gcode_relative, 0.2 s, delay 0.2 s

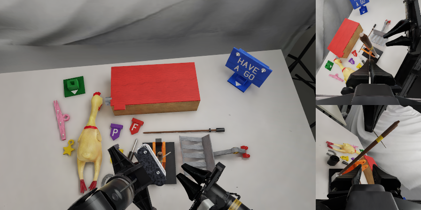R 202 -49 236, 71 69 -18, 58 -42 70, 27. L 208 53 300, 43 -36 -83, -86 -46 -24, 2. Camera 94 30 899, 43 -4 -90, -9 -100 0

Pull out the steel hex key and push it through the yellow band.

T1 G91 G1 X0.0 Y0.0 Z0.0 A0.0 B0.0 C0.0 S28.5
T2 G91 G1 X0.7 Y-1.1 Z0.3 A0.0 B0.0 C0.0 S0.0
